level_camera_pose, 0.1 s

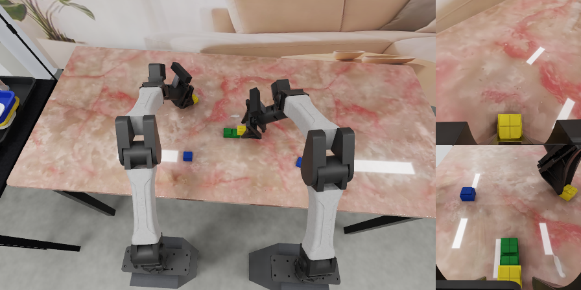R 108 744 455, -82 58 4, 5 0 100, 63. L -113 772 611, 65 58 49, 61 -1 -79, 29. Camera 787, 1 89 46, 100 -1 0
R527686364418558504505500600063 L472693403565558549561499421029

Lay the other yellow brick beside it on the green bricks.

R530674362418557511507491599063 L473683401566556550558504418023
